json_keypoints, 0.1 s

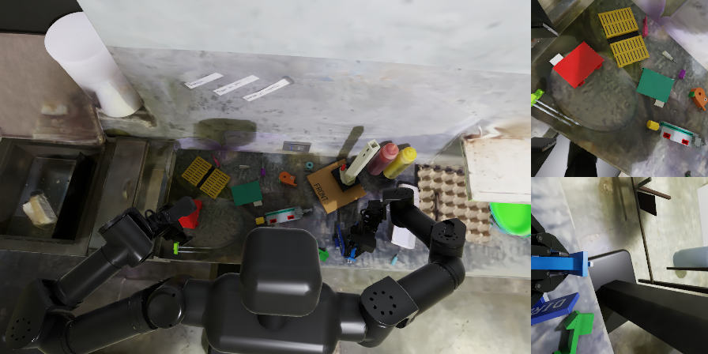R 205 -313 44, -60 17 -79, 28 96 0, 14. L 233 312 219, 28 -23 -93, -78 -62 -8, 107. Camera 37 29 1284, 34 2 -94, 8 -100 1
{"right": {"points": [276.5, -333.3, 137.8, 200.3, -329.1, 43.7, 209.8, -296.4, 43.6]}, "left": {"points": [200.2, 340.1, 330.4, 183.6, 272.6, 213.7, 283.3, 351.3, 223.5]}}

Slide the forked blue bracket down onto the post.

{"right": {"points": [276.3, -333.2, 143.1, 202.0, -322.3, 48.9, 207.6, -303.1, 48.9]}, "left": {"points": [200.1, 340.2, 330.5, 183.4, 272.7, 213.8, 283.1, 351.5, 223.6]}}
